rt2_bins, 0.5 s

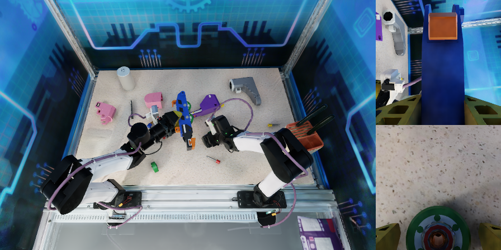R 303 -113 19, 50 28 -82, 50 -86 1, 69. L 280 35 237, 64 -77 2, -8 -4 100, 33. Camera -164 -8 951, 49 1 -87, 0 -100 -2

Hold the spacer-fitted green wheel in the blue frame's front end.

0 117 122 155 128 128 128 61 128 128 128 128 128 128 203
